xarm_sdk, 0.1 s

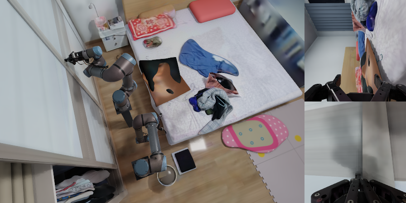R 320 -710 769, 96 -19 -22, 19 98 0, 0. L -368 -146 161, -68 -73 0, 1 -1 -100, 83. Camera -74 370 1977, -13 -36 -93, -94 34 0
right.set_servo_cartesian([320.4, -710.0, 768.9, -178.8, 77.4, 170.1])
right.set_gripper_position(0)
left.set_servo_cartesian([-367.8, -146.2, 161.2, -90.0, 0.9, 137.1])
left.set_gripper_position(808)

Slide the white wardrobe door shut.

right.set_servo_cartesian([319.5, -648.4, 783.8, -179.4, 78.0, 172.5])
left.set_servo_cartesian([-367.8, -146.1, 161.1, -90.0, 0.9, 137.1])
left.set_gripper_position(803)
